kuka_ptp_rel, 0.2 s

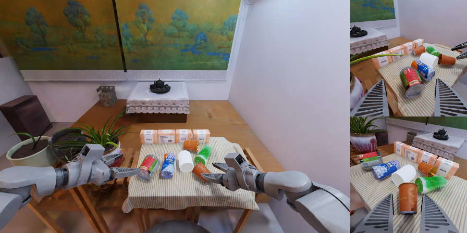R joints -99 -30 6 -140 6 -48 31, 316 -146 95, 66 46 -59, 63 -77 10, 72. L joints 103 30 -26 -136 -17 42 -47, 309 216 155, 66 -55 -51, -65 -76 0, 118. Base. Camera -120 30 646, 86 -2 -51, -2 -100 1

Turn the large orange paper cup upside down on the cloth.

R: PTP_REL {A1 2.16, A2 0.19, A3 -3.90, A4 5.88, A5 -1.33, A6 4.47, A7 -1.31}
R: GRIP(71.6)
